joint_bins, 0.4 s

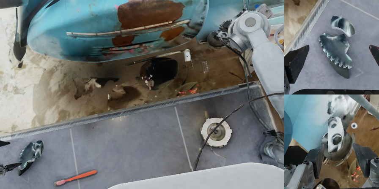R joints -37 61 7 70 103 -20 60, 610 -357 167, 43 -11 -90, -76 -59 -29, 46. L joints 55 -28 12 -53 -33 -17 61, 316 430 96, 19 -63 -75, -87 -47 18, 89. Camera 100 29 1191, 31 -5 -95, -15 -99 0

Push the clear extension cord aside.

131 130 128 124 129 129 130 120 128 128 128 128 128 128 128 225
